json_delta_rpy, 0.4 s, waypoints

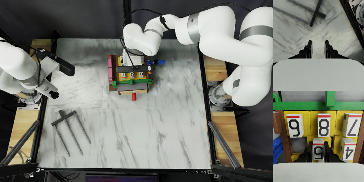R 133 -42 116, 0 0 -100, -9 100 0, 20. L -69 304 244, 0 0 -100, 56 83 0, 26. Camera -317 -66 991, 33 1 -94, 1 -100 0

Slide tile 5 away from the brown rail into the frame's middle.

{"right": {"position": {"x": -0.5, "y": 11.1, "z": 0.0}, "rotation": {"roll": -0.1, "pitch": 0.4, "yaw": -0.2}, "grip": 0.19}, "left": {"position": {"x": 0.6, "y": 0.3, "z": 0.3}, "grip": 0.31}}
